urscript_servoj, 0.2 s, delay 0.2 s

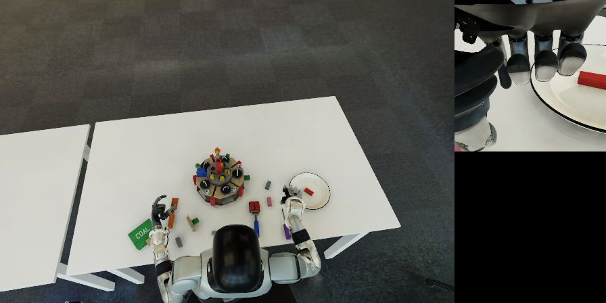R joints -8 -40 13 -10 -52 33 41, 327 -225 59, 9 21 -97, -94 33 -1, 46, tips -15 -68 138, -16 -127 135, 2 -82 86, 16 -84 82, 28 -86 76. L joints 17 19 20 -4 -14 2 -10, 297 258 116, 71 -69 15, 70 71 -5, 48, tips 13 67 138, 11 129 135, 17 82 84, 30 83 78, 44 87 71. Camera -136 10 1121, 56 0 -83, -2 -100 -2
servoj([-0.1349, -0.6925, 0.2232, -0.1796, -0.9119, 0.5810, 0.7084]) # right
rq_move(104) # right
set_thumb([-0.015, -0.068, 0.138]) # right
set_index([-0.016, -0.127, 0.135]) # right
set_middle([0.002, -0.082, 0.086]) # right
set_ring([0.016, -0.084, 0.082]) # right
set_little([0.028, -0.086, 0.076]) # right
servoj([0.2957, 0.3271, 0.3456, -0.0783, -0.2478, 0.0352, -0.1826]) # left
rq_move(95) # left
set_thumb([0.013, 0.067, 0.138]) # left
set_index([0.011, 0.129, 0.135]) # left
set_middle([0.017, 0.082, 0.084]) # left
set_ring([0.030, 0.083, 0.078]) # left
set_little([0.044, 0.087, 0.071]) # left

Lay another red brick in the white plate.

servoj([-0.1716, -0.6370, 0.3629, -0.2975, -1.0394, 0.6714, 0.8140]) # right
rq_move(78) # right
set_thumb([-0.015, -0.066, 0.138]) # right
set_index([-0.016, -0.129, 0.135]) # right
rq_move(97) # left
set_index([0.010, 0.129, 0.135]) # left
